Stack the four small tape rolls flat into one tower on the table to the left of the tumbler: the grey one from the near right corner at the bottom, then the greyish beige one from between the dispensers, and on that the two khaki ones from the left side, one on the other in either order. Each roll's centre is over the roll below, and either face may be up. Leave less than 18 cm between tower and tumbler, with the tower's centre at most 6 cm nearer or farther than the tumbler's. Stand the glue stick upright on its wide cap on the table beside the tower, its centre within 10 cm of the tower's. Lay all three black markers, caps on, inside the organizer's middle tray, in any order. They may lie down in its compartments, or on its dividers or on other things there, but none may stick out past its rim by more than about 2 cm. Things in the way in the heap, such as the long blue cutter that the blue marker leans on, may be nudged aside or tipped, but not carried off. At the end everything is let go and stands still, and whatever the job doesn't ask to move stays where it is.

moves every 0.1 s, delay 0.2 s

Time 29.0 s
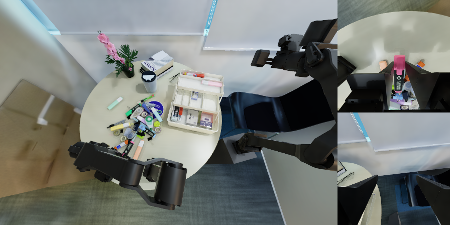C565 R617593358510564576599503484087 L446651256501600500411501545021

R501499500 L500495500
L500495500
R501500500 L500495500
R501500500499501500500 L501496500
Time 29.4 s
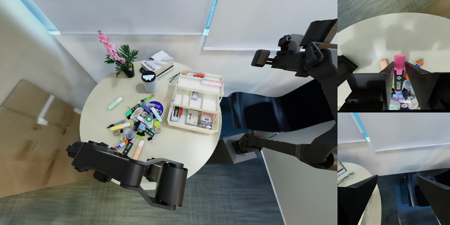C565 R617593358510564576599503484087 L446649256501600500411501545021

L501496500
L500497500
hold
hold
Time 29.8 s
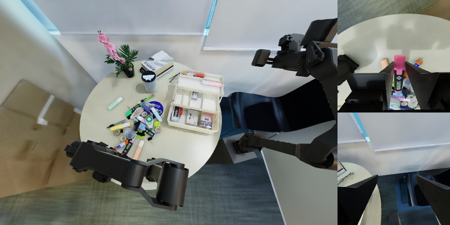C565 R617593358511564576599503484087 L446647256501600500411501545021

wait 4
L499499502500501500490
L498498506500503501490
L495496513500506502490
L494494520500509502490
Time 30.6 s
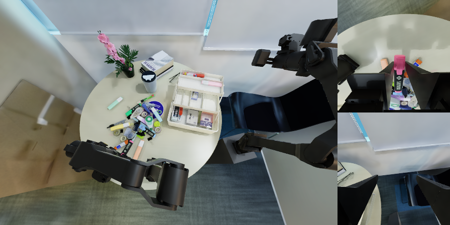C565 R617593358511564576599503484087 L446647256500600500411500546021

L494492528501511503490
L495490535501513503490
L498489542501516503490
L501488549502518504490
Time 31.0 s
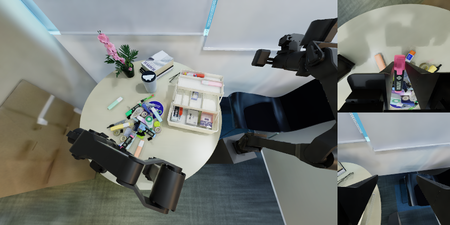C565 R617593358511564576599503483087 L444644265497600501418497558021

L507487554503519504490
L514486558504520504490
L521486560504521504490
L530486562504522503490
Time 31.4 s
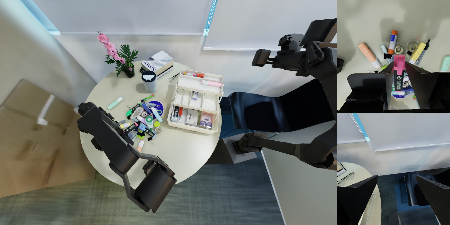C565 R617593358511564576599503483087 L445639285493600505436491576021

L539485562505523503490
L547485559505522502490
L555486554505522502490
L561487549505522501490
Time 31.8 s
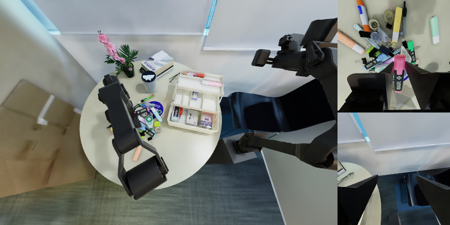C565 R617593358511564576599503483087 L459634310492599514463484592021

L565488541505521500490
L567487535505520500490
L567488527505518500490
L565490520505517499490
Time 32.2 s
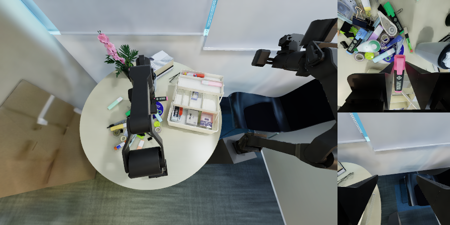C565 R617593358511564576599503483087 L484629328496597523492477597021

L559492513504515499490
L551493508503513499490
L542494504502510499490
L532495502502507499490
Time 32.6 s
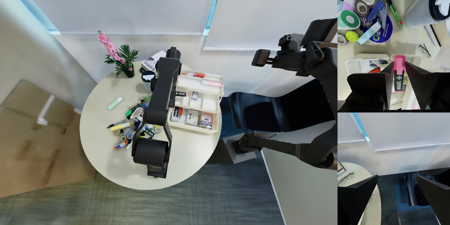C565 R617593358511564576599503483087 L509625335503596529514471595021

L519497501501504499490
L506500500
hold
hold
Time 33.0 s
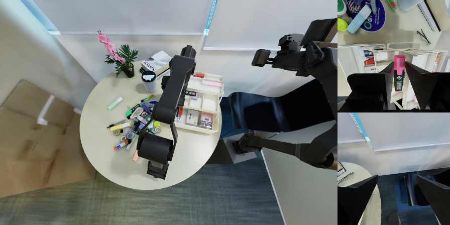C565 R617593358511564576599503483087 L520624336507595530522469593021

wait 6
L504505499
L507510498
L505509499
L502509501
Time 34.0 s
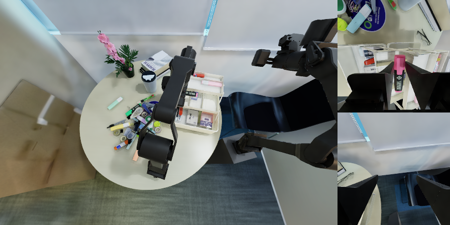C565 R617593358511564576599503483087 L520625335507595530522470593021

L501510504
L501512504
L501510503
L500507501
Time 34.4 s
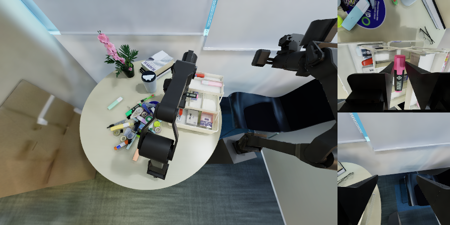C565 R617593358511564576599503483087 L522629336507595530522469593021

L500502501
hold
L500500501500500500514
L500500501500500500509
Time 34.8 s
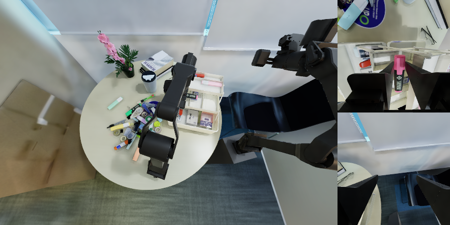C565 R617593358511564576599503483087 L522631336507595530522470593021

L500500500500501500505
L499500500500500501495
hold
hold
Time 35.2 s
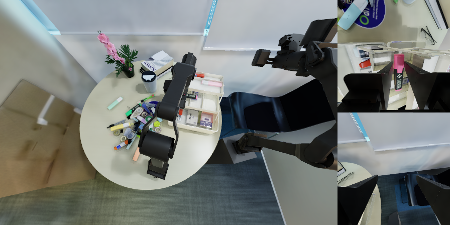C565 R617593358511564576599503483087 L522631336507595530522470593026

hold
L500495499
L499491497
L499487496
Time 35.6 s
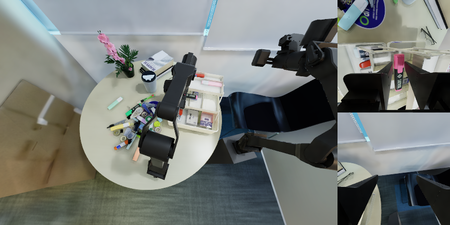C565 R617593358511564576599503483087 L522631336507595530522470593026

L499486495
L499485495
L499488497
L500490498500500500494
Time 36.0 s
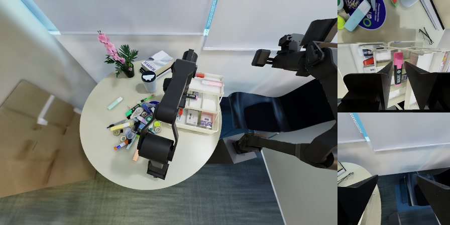C565 R617593358511564576599503483087 L521626335507595530522470593026

L500489499500500500494
L500493500
L500497500
hold
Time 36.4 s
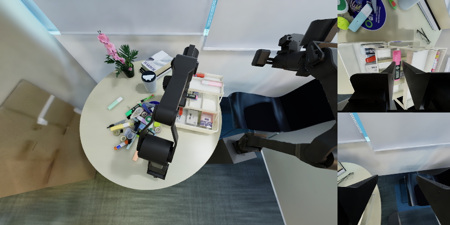C565 R617593358511564576599503483087 L521622334507595530522469593018

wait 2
L497502498499498499500
L488507493498492497500
L476514483496483496500
L467521474494475494500
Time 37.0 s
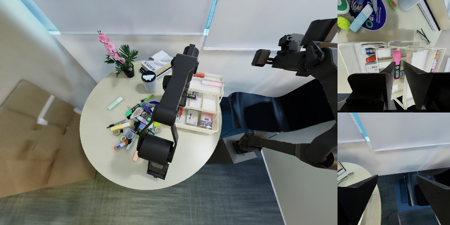C565 R617593358511564576599503483087 L520622334506595529520470593020

L463526467492469492500
L460531460491464492500
L462534453491461492500
L466536449491461492500
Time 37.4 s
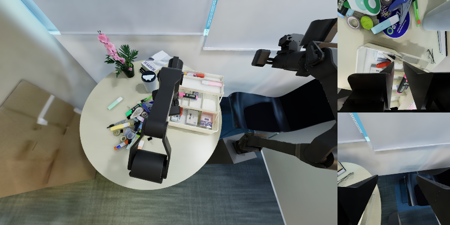C565 R617593358511564576599503483087 L507630323505597523483478596020

L471535450492462492500
L479534453493465492500
L485529459494470494500
L490523467495477496500
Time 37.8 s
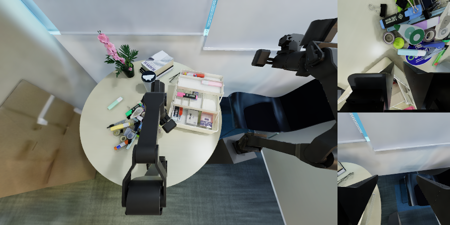C565 R617593358511564576599503483087 L493644303504599514434493575020

L495514480497486497500
L498506492499494499500
L500501499
hold
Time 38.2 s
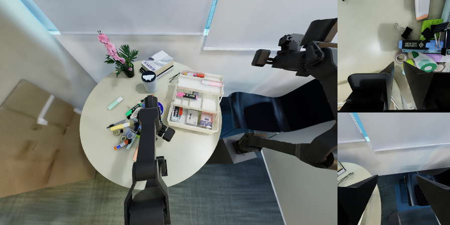C565 R617593358511564576599503483087 L490651292506599509416500554020

hold
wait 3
L502505500
L504510500
L503515499
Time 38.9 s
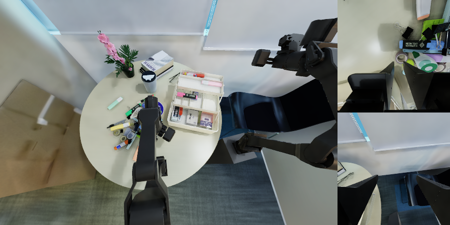C565 R617593358511564576599503483087 L490652292506599509416500554020

L501515500
L500512499
L500509500
L500509500
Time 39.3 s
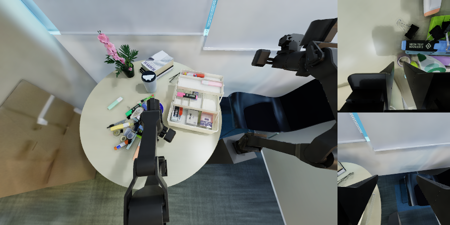C565 R617593358511564576599503483087 L491657292506599510416500554020

L499507501
L500506501
L500504500
hold
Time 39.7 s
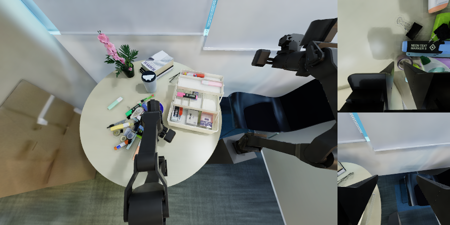C565 R617593358511564576599503483087 L491660292506599510415500553020

L500501499500500499480
L500500499500500499480
L500500499500500500492
L500500500500500500495
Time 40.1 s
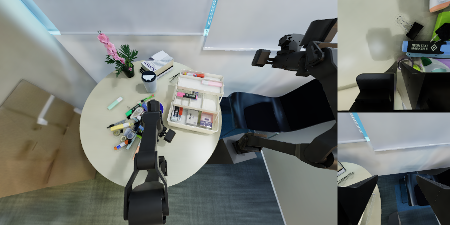C565 R617593358511565576599503483087 L491660292506599509415500553006

L500500500500500500495
L500499501501500500495
L500498500
L500496500
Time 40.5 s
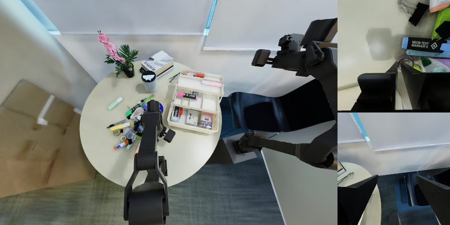C565 R617593358511565576599503483087 L491660292506599510415500553005

L500491500
L500487500
L500490500
L500490500
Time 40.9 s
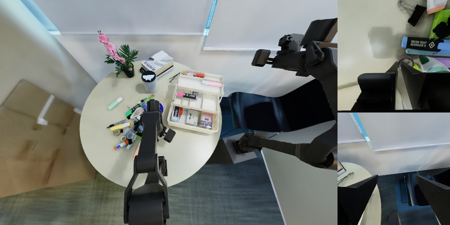C565 R617593358511564576599503483087 L491658292506599510415500553005

L499487500
L499484499
L500485500
L500486501
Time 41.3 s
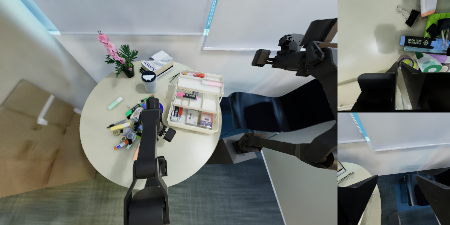C565 R617593358511564576599503483087 L491653292506599510415500553005

L500492500
L500497500
hold
hold
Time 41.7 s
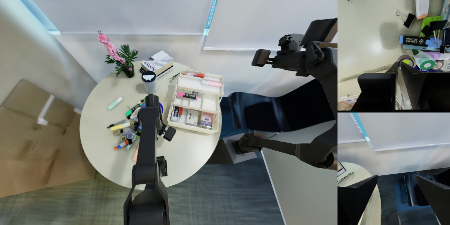C565 R617593358511564576599503483087 L491649292506599510415500553005

L499499503
L497495510
L494492519
L491488529
L488487537
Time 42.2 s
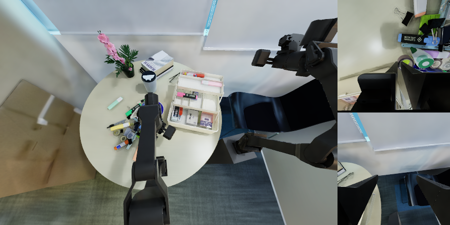C565 R617593358511564576599503483087 L490648295506599510415500553005

L485486543
L481488549
L477492552
L474497554
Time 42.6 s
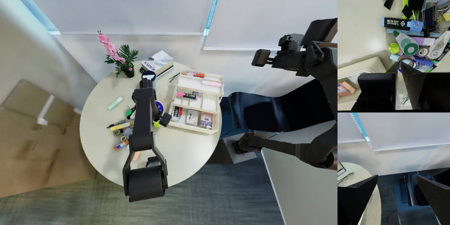C565 R617593358511564576599503483087 L485643310506599510415500553005

L470501554
L469507552
L468512548500500501495
L468514542
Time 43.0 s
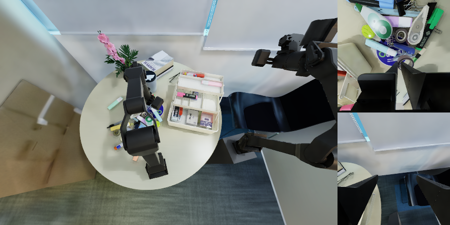C565 R617593358511564576599503483087 L475643332506599510415500553005

L470516537
L473517530
L478516523
L483512516
